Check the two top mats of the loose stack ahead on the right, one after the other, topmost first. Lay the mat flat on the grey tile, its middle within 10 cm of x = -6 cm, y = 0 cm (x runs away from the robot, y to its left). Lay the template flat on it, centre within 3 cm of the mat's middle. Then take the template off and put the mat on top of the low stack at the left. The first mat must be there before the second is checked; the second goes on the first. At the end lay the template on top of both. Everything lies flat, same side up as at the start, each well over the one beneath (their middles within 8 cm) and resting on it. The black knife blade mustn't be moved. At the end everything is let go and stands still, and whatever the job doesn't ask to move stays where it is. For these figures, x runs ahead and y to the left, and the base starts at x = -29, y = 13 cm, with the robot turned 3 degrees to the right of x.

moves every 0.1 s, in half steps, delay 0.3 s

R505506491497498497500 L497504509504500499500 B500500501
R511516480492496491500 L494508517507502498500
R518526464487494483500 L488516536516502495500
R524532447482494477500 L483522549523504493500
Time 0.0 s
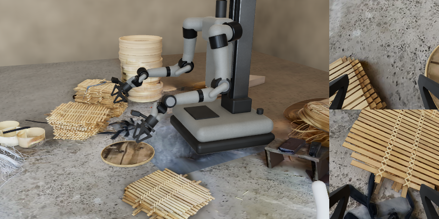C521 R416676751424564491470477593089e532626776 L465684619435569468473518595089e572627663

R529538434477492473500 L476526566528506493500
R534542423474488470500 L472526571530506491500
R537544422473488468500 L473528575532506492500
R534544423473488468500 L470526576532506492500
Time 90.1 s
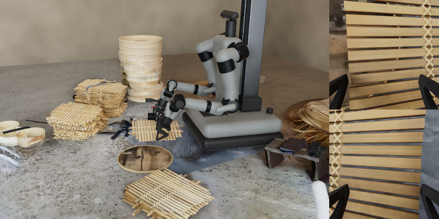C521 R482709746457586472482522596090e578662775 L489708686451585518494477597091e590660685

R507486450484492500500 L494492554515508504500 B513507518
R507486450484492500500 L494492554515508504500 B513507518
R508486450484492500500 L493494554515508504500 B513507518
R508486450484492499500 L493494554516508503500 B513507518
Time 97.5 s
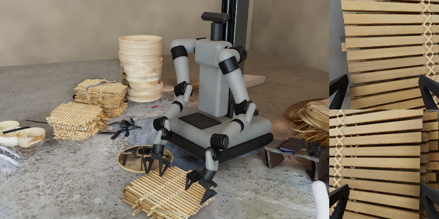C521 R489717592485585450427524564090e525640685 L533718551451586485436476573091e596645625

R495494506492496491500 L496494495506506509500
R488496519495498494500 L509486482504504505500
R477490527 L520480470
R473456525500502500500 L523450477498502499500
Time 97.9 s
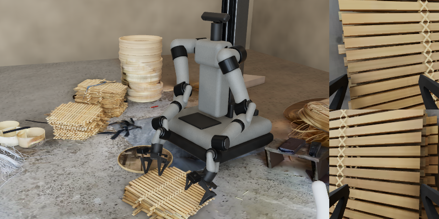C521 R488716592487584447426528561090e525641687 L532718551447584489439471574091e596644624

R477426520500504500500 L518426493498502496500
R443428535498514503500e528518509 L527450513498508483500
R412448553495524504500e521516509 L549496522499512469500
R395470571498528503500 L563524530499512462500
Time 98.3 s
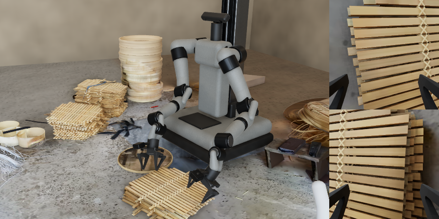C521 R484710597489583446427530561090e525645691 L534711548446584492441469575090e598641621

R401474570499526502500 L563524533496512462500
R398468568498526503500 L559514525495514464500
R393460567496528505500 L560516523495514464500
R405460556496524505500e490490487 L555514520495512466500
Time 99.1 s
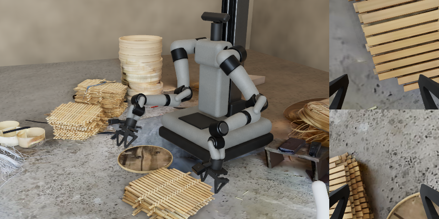C521 R447694621467580450449530581090e525647693 L551711559482598497447493585090e608636618

R492492501 L508500496496502495500e503490492
R496496499 L502496491
R496496499 L502498491
R496496499 L504502495
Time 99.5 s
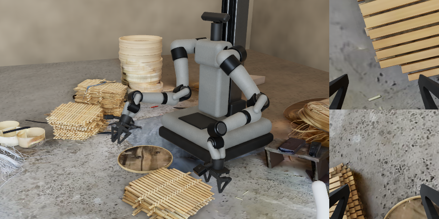C521 R441691624464579451453530583090e524646692 L556712562491600497449498586090e609634618

R497496500 L504502495
L502502497
hold
hold
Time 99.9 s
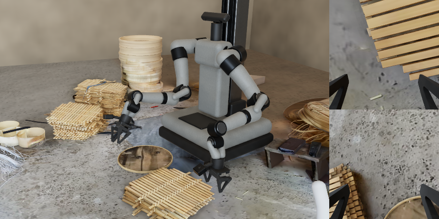C521 R440690624464579451453531583090e524646692 L556712561492600496449499586090e609634617

B500495495
B500490491
B500485487
B500482485
B500481485
B500481485
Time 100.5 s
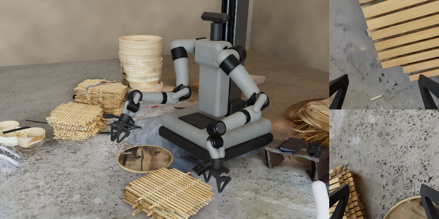C521 R439690626463579451454531584090e523646693 L554712562492600496450500587090e608633617

B500480485
B500480485
B500480485
B500480485
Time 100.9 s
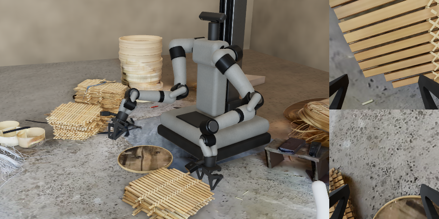C521 R434690634461579452457530585090e520646698 L547712566492600496453500588090e602633620

B500481485
B500481485
B500481485
B500481485
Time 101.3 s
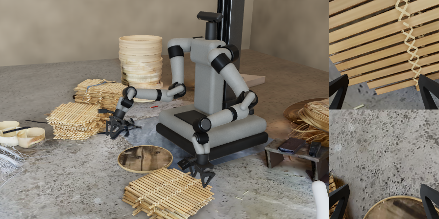C521 R428690643460579453460530586090e517646704 L540712572492600496456500590090e597633624

B500481485
B500480485
B500480485
B500480485
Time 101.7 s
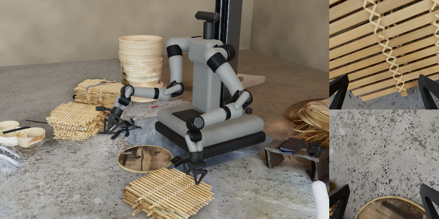C521 R424690652458579455463530588090e514646710 L532712577492600497459500591090e591633627

B500481486
B500481486
B500481485
B500481485
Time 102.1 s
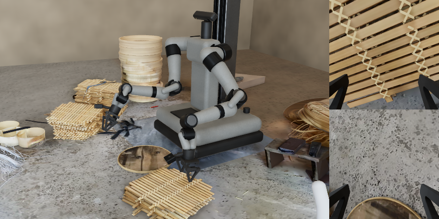C521 R419690661457579456465530589090e511646716 L525712582492600497462500592090e586633631

B500480485
B500480485
B500481485
B500481485
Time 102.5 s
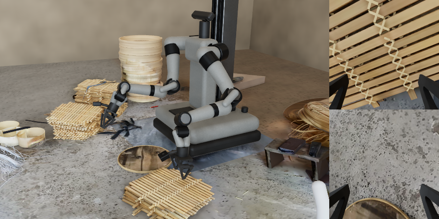C521 R415690670455579458468530590090e509646722 L519712588491600497464500593090e580633634

B501481485
B501481485
B501480485
B500480485
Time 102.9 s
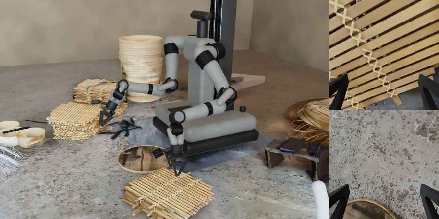C521 R411690679454579459471530591090e507646729 L512712594491600497467500595090e575633638

B500480485
B500481486
B500481485
B500481485
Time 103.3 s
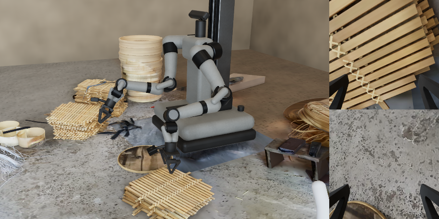C521 R407690688453579461474530592090e504646735 L505712600491600498471500596090e570633642

B500481485
B500481485
B500481485
B501481485
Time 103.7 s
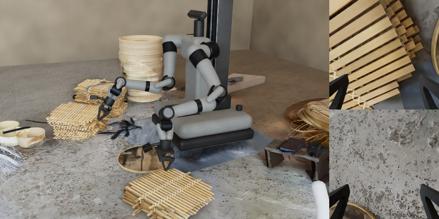C521 R404690698452579462477530592090e502646741 L499712607491600498474500596090e565633647

B501481485
B501481486
B500481486
B500481485
